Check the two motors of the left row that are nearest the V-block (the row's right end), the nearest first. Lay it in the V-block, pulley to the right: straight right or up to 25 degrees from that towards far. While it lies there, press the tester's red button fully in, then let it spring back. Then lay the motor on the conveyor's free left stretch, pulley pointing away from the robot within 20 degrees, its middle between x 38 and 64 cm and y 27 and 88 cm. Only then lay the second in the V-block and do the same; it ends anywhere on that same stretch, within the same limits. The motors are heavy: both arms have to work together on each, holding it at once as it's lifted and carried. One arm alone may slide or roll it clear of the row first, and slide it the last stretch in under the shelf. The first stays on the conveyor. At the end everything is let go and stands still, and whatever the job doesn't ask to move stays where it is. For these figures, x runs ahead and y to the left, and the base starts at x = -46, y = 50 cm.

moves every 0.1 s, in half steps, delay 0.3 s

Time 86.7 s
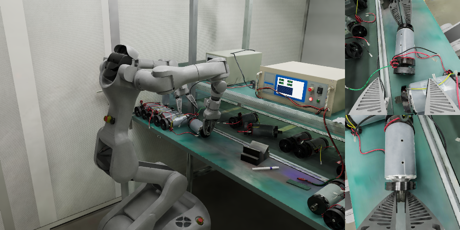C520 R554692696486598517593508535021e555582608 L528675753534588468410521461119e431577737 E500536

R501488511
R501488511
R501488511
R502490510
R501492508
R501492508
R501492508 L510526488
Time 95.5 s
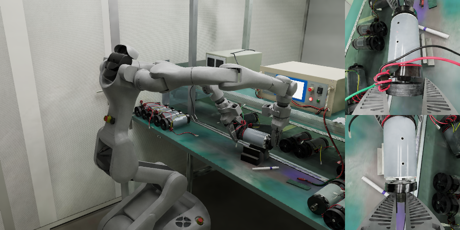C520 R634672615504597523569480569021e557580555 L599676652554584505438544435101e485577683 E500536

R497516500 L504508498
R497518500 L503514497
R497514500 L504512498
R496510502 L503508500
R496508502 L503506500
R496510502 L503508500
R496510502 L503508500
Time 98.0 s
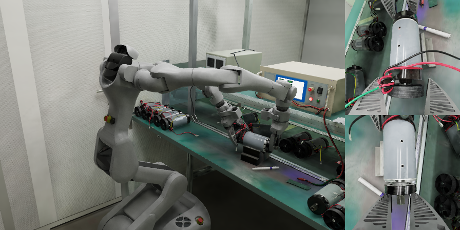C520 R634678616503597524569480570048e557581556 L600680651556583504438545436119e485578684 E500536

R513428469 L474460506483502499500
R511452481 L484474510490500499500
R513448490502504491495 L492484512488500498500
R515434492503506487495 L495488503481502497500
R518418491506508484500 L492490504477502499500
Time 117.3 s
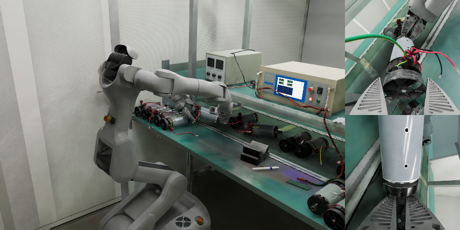C520 R589690750513555582528418550021e550610604 L541681758571567520477550417114e401592736 E500536

R498498512 L505502507
R498498512 L508502506
R499498510 L508504506
R499498510 L509502505
R499498510 L508502506
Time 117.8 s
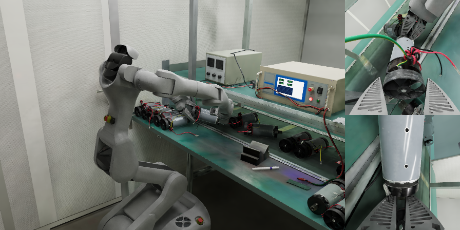C520 R589693753512556582528419551021e546614610 L541684761570568521478550416114e403593737 E500536

R499498510 L508502506
R498496509 L506500505
R496494507e485508511 L504496501
R495490506 L504494501
R495490503 L504494501
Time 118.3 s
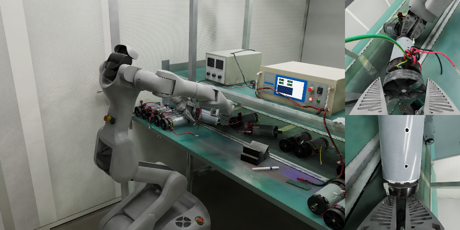C520 R590695754512556582528419551021e542617613 L543686762570568521478550416114e404594737 E500536

R496490505 L504494501
R496488507e492500506 L503492503
R495490506 L504494501
R495492503 L501494498
R495492503 L501496498
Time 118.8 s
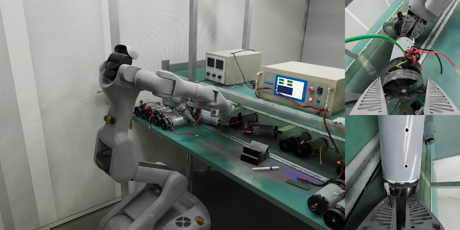C520 R590695754512556582528419551021e541618614 L543686762570568522478550416114e405594737 E500536

R493492505 L501496498
R493492505 L501496498
R493492505502498501528 L501494498
R493492505502498501528 L501494498
R494496500502498501519 L501496498
R499508492 L500496500
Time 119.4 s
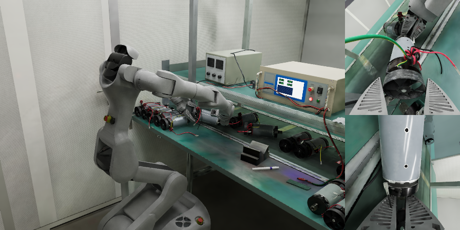C520 R591694754512555582528418551025e541618614 L543686762571567522478550417114e405594737 E500536

R501508493 L500496500
R500506494 L500496500
R498502496 L500496500
R502484473500500500507 L500496500
R507468448500500500507 L500496500
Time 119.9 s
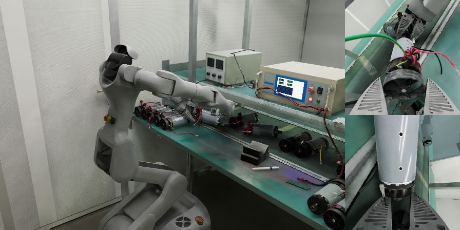C520 R590693755511554583528418550047e541618614 L543686762571567522478551417114e405595737 E500536

R523452433 L500496500
R523464457 L500496500
R511464459496506499500 L500496497497496500490
R493460449493506502500 L500498494496494502490
R494450440495508503500 L500500494494494500490
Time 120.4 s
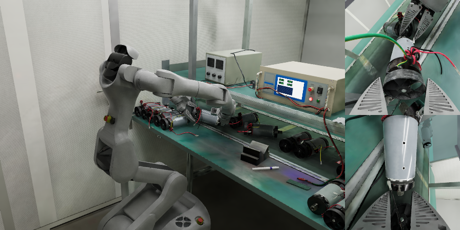C520 R589689747510555583528418551053e551612602 L543686762571567522478551417114e405595737 E500536

R504466459496506502500 L501500496
R497468461493508502500 L499502492494492498490
R485464450490508505500e511472449 L499502489491488498490
R481454442490510505500e510470442 L498504487490488499490
R497468461496508502500 L499502492494494500490
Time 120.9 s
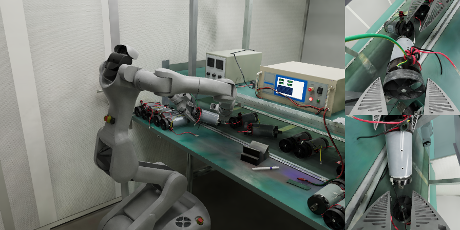C520 R586682736512559580532422553053e557602589 L543686761570568522481548414114e405595736 E500536

R492472459495508503500 L499502489493492499490
R484472447490508505500 L500502484490488497490
R479468438490510505500 L500504482488486495490
R491480458495508503500 L499504486491492498490
R491484455493508505500 L499504486491492498490
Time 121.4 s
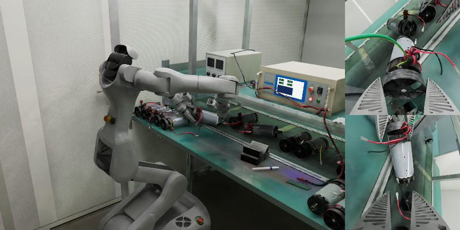C520 R581675725514565574538427557053e559597579 L542687759568569523489541410114e405596736 E500536

R484486439489508507500 L500504482490488497490
R480482431488510505500 L500506479490488494490
R491486455493508502500e495498472 L500506484493494496490
R488490456495506503500e493502471 L500504484493492496490
R481498436489508507500 L503502479490488494490
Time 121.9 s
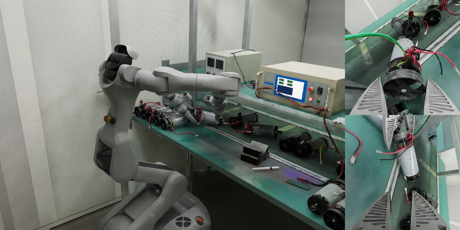C520 R575671712515572568545434560053e560591571 L542688756568569525500534406114e405599736 E500536

R477494425488510508500 L504502477491488492490
R491490455495508503500 L503500484494492495490
R489492454493508502500 L504500483492492494490
R481494439490510505500 L505498478491490492490
R477492428489510507500 L505500475492488491490
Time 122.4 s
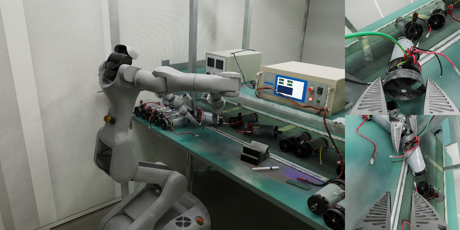C520 R570668699515577562551440562053e559589563 L542689753569567527510528405114e404602735 E500536

R489494454493506505500 L504500483494492495490e494522492
R489494454493506505505 L503502481494492495490e493524489
R479496438489510507505 L503506479492488491490
R477494428488510505500e489500472 L502508476492486491490
R489492457493506502500e491504482 L501504483494492495490
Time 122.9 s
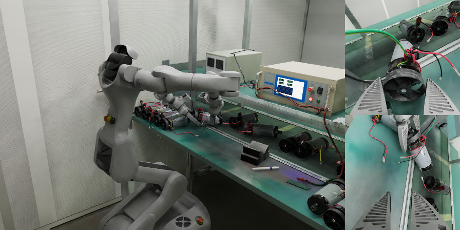C520 R566667686516582556557447562054e557587557 L543689750571564530520523405113e403606733 E500536

R488500453493508505500 L503502481495494493490
R479498438489510507500 L505502478495490490490
R476492430489510507500 L505502475493486489490
R488490458495506503500 L504502480495492493490
R489492457495506503500 L506502481495492493490
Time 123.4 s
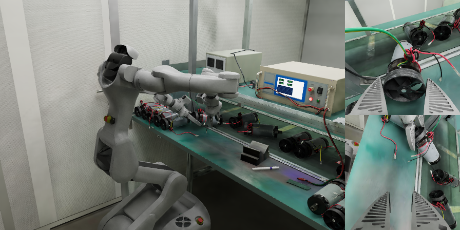C520 R560666672515587547564455563057e555587552 L544690747572561534530517406113e403611731 E500536

R481494439490508505500 L505502478495490490490
R476494430489510507500 L508502475495488488490
R487496457493508505500 L506502481498494493490
R488496456493508505500 L506502481498494493490
R481494439490508505500 L508502478498490490490
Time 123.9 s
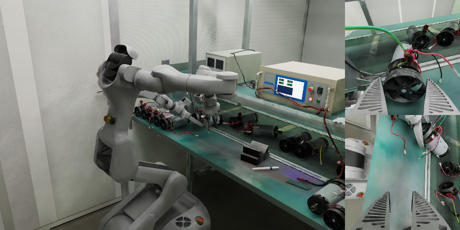C520 R555665658514591540569463562057e552586546 L545690744573556540541511409113e403617729 E500536

R476492430490510505500 L509504474498486487490e506552471
R487496457495506503500 L507504480498492493490e502540476
R487498457493506505500 L504508480498494493490
R485496450492508504500 L505508478499492492490
R485496450492508504500 L505508478498492493490
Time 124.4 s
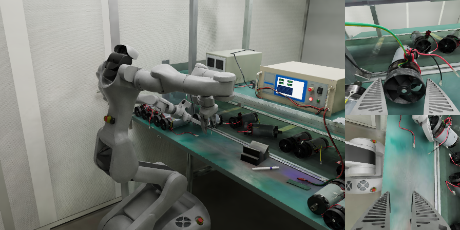C520 R550665645512594532574470560057e549585541 L547690741573550546550507414112e404625725 E500536

R485498459495506503500 L506508481500494494490
R490498468496504502500 L506506484500496494490e500534472
R499492486 L510506479499492492490e505546460
R505490497 L509508474499488492490
R510490503e483480483 L508510475499490492490
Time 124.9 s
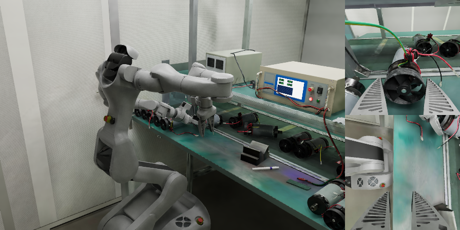C520 R546665634510596525578477558057e547585537 L548691738572546552556504417112e406632720 E500536

R510488506e485482484 L508508478501492493490
R523472519508500494500 L508506481500494494490e503542453
R518480516507500495500 L507502482500496494490e496540452
R508494506 L506510484
R508492506 L504512485
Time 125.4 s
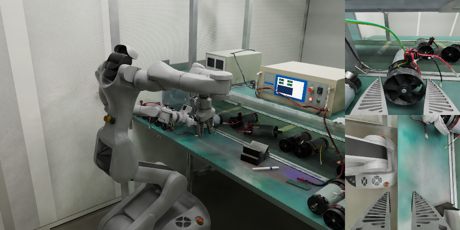C520 R544666631509597523579479558057e544583535 L550691736570540559564501423112e409641712 E500536

R509490508 L508502491
R505494504 L510500495e494518474
Re500478500 L511500496e493522468
L500500500500500500490 B500500500
R500500500500500500500 L500500500
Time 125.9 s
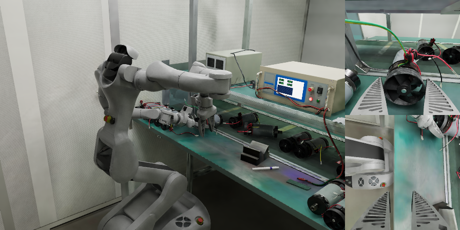C520 R546664633510596525578477558057e544581535 L550692736570538561566499425111e409646707 E500536

R486516488 L501506496
R485516487 L502500494
R489510491 L501500493
R491510492 L499500492
R491510492 L501500493
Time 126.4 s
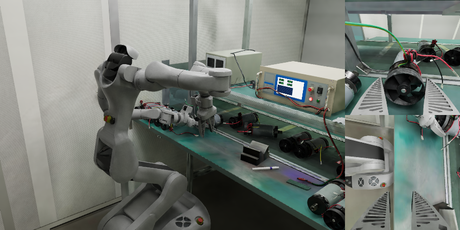C520 R546665633510596525578477558057e544579534 L550691737569538561567499425109e408648703 E500536

R491508492 L501500493
R495502496e498508499 L501500493e503488515
Re498510499 L501500493e503488515
R495508493 L503494497
L505492497
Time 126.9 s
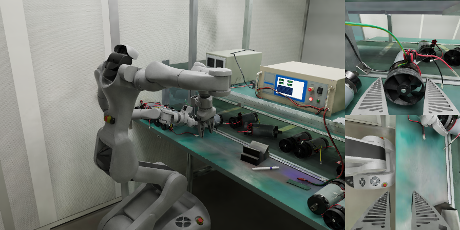C520 R545665632509596525579478558057e544579534 L550691737569538561567499425109e408648703 E500536

L505494497
L504494495
L504494495
L503494497 B504500500
L503494497 B508500500
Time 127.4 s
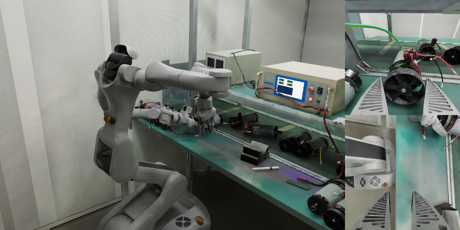C520 R545666632508597524579478558057e544580534 L550692737569539561566499425109e408647705 E500536

L503496497 B508500500
L503498497 B507500500
B505500500
L504500498
hold
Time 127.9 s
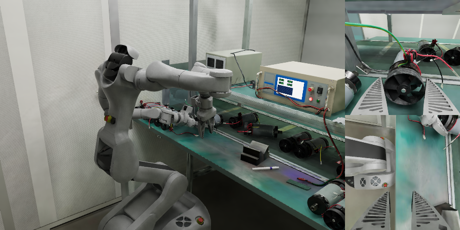C520 R545666632508597524579479558057e544580535 L550691737569538561566499425109e408647705 E500536

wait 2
B508500499
B513500499
B518500499
B521501499
B522501499
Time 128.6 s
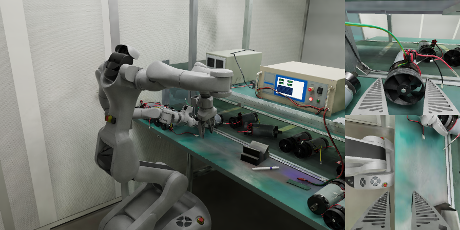C520 R546666633508597524579479558057e545580536 L551691737569538561566499425109e409647706 E500536

L503504503 B523501499
B525501499
B522501499
B523502499
B522502498
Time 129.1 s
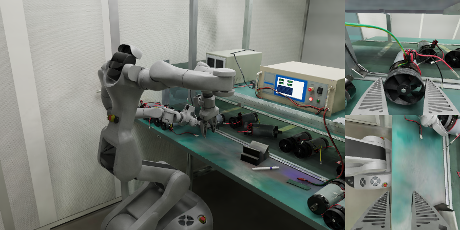C520 R549666635508597524579479558057e548580538 L555691739569538561566499425109e412647708 E500536

B522502498
L502500507 B523502498
L500500506 B520501498
L499500504 B523501499
L500500506 B523501499
